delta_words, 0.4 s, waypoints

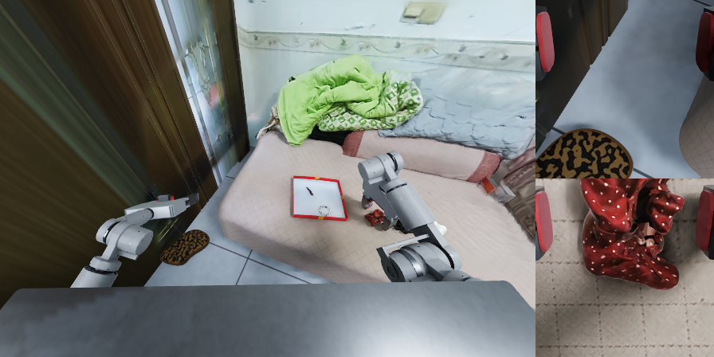R 543 781 496, 34 93 15, 38 1 -93, 106. L -429 741 574, -2 66 76, 100 -3 5, 106. Base. Camera 805, 0 72 69, 100 0 0

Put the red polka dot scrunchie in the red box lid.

R left 1 away 1 tipaway 0 close 9 L right 0 tipaway 0 B500500500
